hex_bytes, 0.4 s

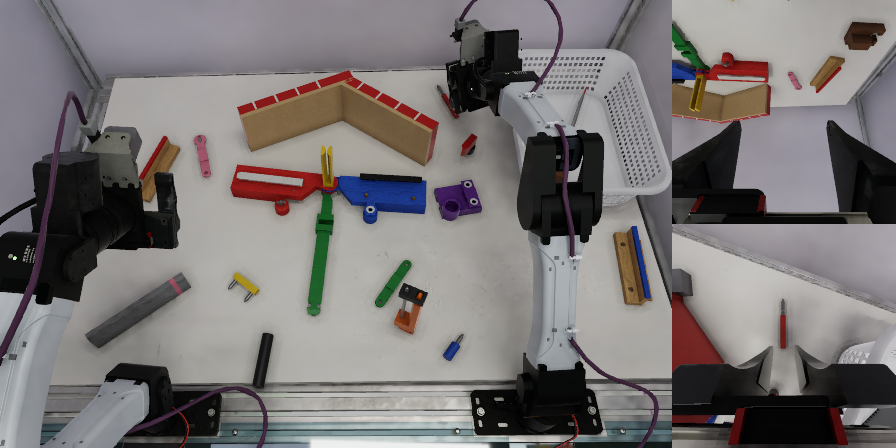R 230 871 795, -25 65 72, 94 -2 35, 34. L -299 680 403, 7 66 75, -100 0 9, 88. Camera 929, -3 87 50, 100 3 0

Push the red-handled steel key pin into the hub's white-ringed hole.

7C48078807EA8267D5A0F80080080080080080001C
